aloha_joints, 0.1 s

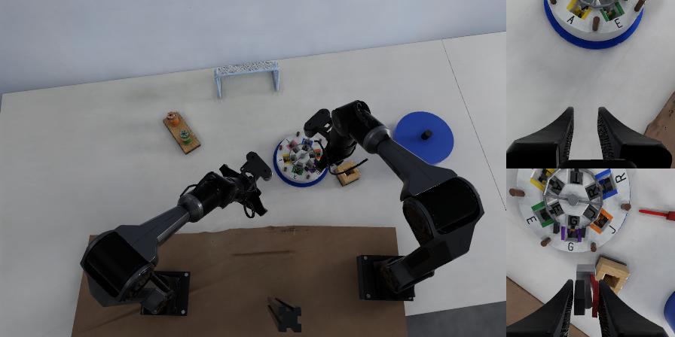R joints 20 100 -67 1 62 -22, 301 -186 130, -4 -1 -100, 65 -76 -2, 21. L joints -36 92 -48 -8 27 16, 244 39 82, 24 -32 -92, -80 -60 0, 24. Camera -11 44 991, 33 -1 -95, -7 -100 -1
[-0.634, 1.608, -0.837, -0.136, 0.479, 0.280, 0.24, 0.342, 1.744, -1.174, 0.022, 1.075, -0.384, 0.21]

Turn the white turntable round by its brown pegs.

[-0.634, 1.608, -0.837, -0.136, 0.479, 0.280, 0.24, 0.251, 1.689, -1.103, 0.009, 1.038, -0.296, 0.10]
